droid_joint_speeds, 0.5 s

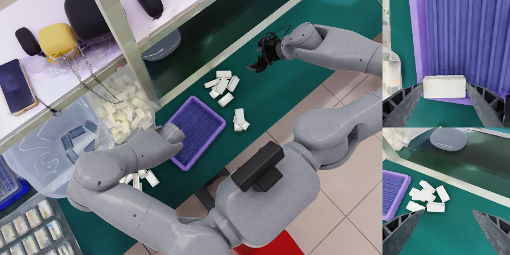R joints -43 17 15 -114 77 26 15, 347 -393 191, 49 22 -84, 39 -92 -1, 82. L joints -7 -70 52 -109 -91 40 21, 334 93 39, 21 3 -98, -96 -17 -21, 68. Camera 120 124 1089, 18 -15 -97, -64 -77 0

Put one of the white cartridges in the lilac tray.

[0.00, 0.00, 0.00, 0.00, 0.00, 0.00, 0.00, 0.01, -0.03, -0.03, 0.04, 0.00, -0.02, -0.05, -0.02, 0.00]
